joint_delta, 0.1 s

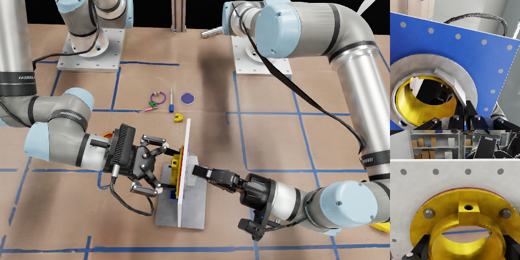R joints 90 -59 101 -147 -21 -76, 633 6 220, 9 93 -35, 100 -10 -1, 83. L joints -85 -146 -45 -174 25 83, 649 52 264, -33 -94 5, 21 -3 98, 5. Camera 850 11 814, -49 6 -87, 2 100 6

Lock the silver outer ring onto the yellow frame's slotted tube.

R500500500500500500459 L500518477539505511495
